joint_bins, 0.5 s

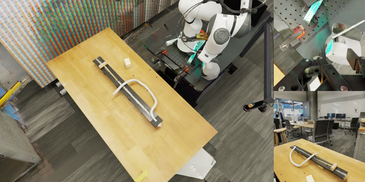R joints 26 -31 25 -158 21 107 -16, 132 226 268, -35 -16 -92, -75 64 18, 44. Camera 921 496 1218, -30 -35 -89, -76 65 0

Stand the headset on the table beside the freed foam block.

129 141 133 118 132 150 131 109
